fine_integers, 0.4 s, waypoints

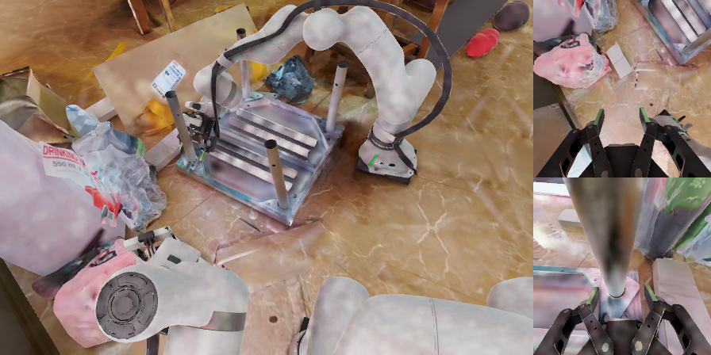R 662 -58 49, 4 85 -53, 100 -3 4, 86. L 338 419 338, 21 -20 -96, -67 -74 0, 68. Camera 100 490 1024, 22 -50 -84, -92 -40 0
66216,-5831,4918,-16283,-16167,-9364,8560,33842,41906,33833,28005,-10831,4155,6847

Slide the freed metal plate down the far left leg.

64739,-8443,4318,-16437,-17265,-9690,8560,33834,41889,33752,28057,-10761,4176,6926
